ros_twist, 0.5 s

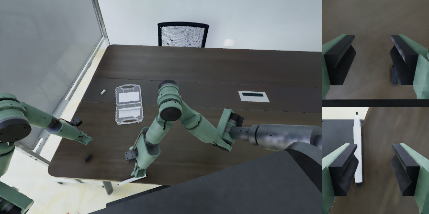R 305 35 75, -1 40 -91, 100 1 0, 35. L 481 210 78, 18 -19 -97, -74 -67 -1, 37. Base. Head -17 53. Camera 107 -16 677, 58 -17 -79, -28 -96 0

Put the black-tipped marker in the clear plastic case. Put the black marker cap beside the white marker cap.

right_twist: {linear: {x: -0.057, y: 0.011, z: 0.000}, angular: {x: 0.01, y: 0.00, z: 0.04}}
right_gripper: {position: 0.038}
left_twist: {linear: {x: -0.133, y: 0.028, z: -0.012}, angular: {x: 0.01, y: 0.04, z: -0.07}}
left_gripper: {position: 0.038}
cmd_vel: {linear: {x: 0.000, y: 0.000}, angular: {z: 0.003}}
head: {pan: 0.00, tilt: 0.00}
